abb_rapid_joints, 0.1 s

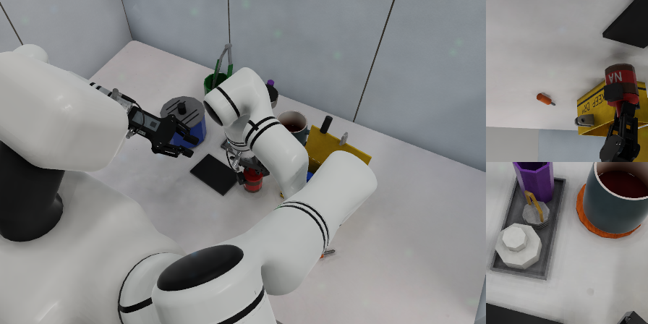R joints 63 109 -125 -77 40 85 59, 399 -49 95, 31 4 -95, 12 -99 0, 20. L joints -10 -86 110 93 68 53 79, 318 57 199, 24 -88 -41, 97 26 0, 27. Camera -61 -293 835, 51 30 -81, 51 -86 0
T_ROB_R: MoveAbsJ [63.0,108.8,-125.3,-77.1,40.4,85.4,59.0], vmax, fine, tool0;
T_ROB_R: g_MoveTo 19.8;
T_ROB_L: MoveAbsJ [-9.7,-85.9,110.4,92.6,68.1,53.4,79.4], vmax, fine, tool0;
T_ROB_L: g_MoveTo 27.0;

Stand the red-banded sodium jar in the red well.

T_ROB_R: MoveAbsJ [63.3,108.6,-125.0,-77.1,40.5,85.6,59.1], vmax, fine, tool0;
T_ROB_R: g_MoveTo 0.0;
T_ROB_L: g_MoveTo 25.9;
